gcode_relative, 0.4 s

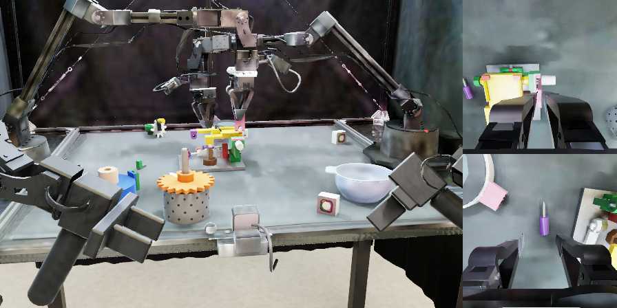R 202 28 76, -15 -3 -99, -98 -16 16, 41. L 2 -36 139, 0 -1 -100, -100 -2 0, 3. Camera -1022 106 369, 95 -11 -30, -12 -99 0

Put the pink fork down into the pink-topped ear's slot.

T1 G91 G1 X-2.6 Y0.8 Z-11.3 A-0.5 B0.2 C0.4 S41.1
T2 G91 G1 X0.2 Y0.3 Z-0.2 A0.0 B0.0 C0.0 S0.0
